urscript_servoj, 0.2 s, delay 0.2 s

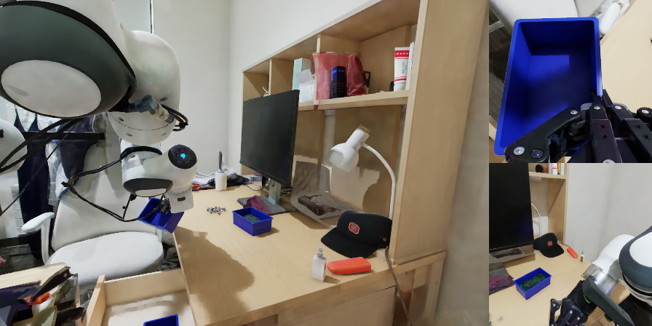R joints -65 57 72 -150 2 181 41, 461 261 102, 16 78 -61, 70 34 62, 4. Camera 191 -551 390, 58 80 -16, 81 -59 2
servoj([-1.1323, 0.9972, 1.2584, -2.6197, 0.0325, 3.1529, 0.7172])
rq_move(244)

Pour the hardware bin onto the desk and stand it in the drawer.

servoj([-1.2058, 0.9128, 1.2024, -2.8396, 0.3032, 3.2881, 1.0317])
rq_move(255)
